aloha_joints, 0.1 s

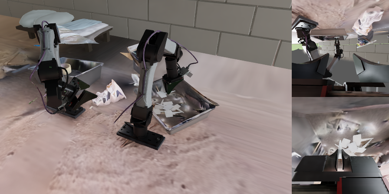R joints 1 106 75 -51 7 39, 336 -219 87, 13 -11 -99, -61 -79 1, 11. L joints -136 77 49 -82 -44 68, 2 35 197, 65 -34 -68, 51 86 6, 87. Camera -699 -635 790, 73 39 -56, 47 -88 -1
[-2.379, 1.338, 0.861, -1.433, -0.768, 1.191, 1.00, 0.023, 1.849, 1.304, -0.899, 0.120, 0.673, 0.12]

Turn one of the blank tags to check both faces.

[-2.379, 1.338, 0.861, -1.433, -0.768, 1.191, 1.00, 0.039, 1.706, 1.308, -1.067, -0.009, 0.637, 0.00]
